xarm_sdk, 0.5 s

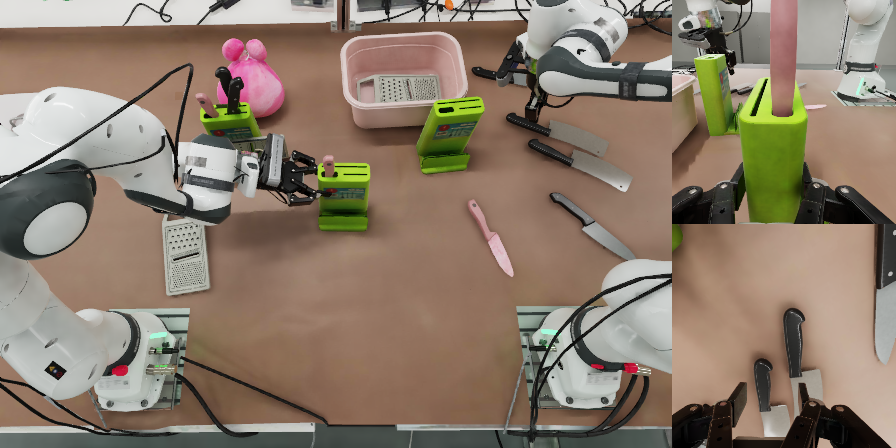R 576 -507 119, -11 -33 -94, 86 -50 8, 52. L 362 57 134, -3 -94 -34, -100 3 0, 49. Camera -45 29 1035, 32 1 -95, -1 -100 -1
right.set_servo_cartesian([575.9, -507.1, 119.1, 175.3, 19.5, 58.0])
right.set_gripper_position(524)
left.set_servo_cartesian([361.7, 57.3, 134.2, 179.6, -70.2, -91.2])
left.set_gripper_position(490)

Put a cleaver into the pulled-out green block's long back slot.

right.set_servo_cartesian([598.4, -527.3, 71.5, 179.5, 23.6, 65.0])
left.set_servo_cartesian([361.7, 57.4, 134.2, 179.7, -70.1, -91.2])
left.set_gripper_position(91)
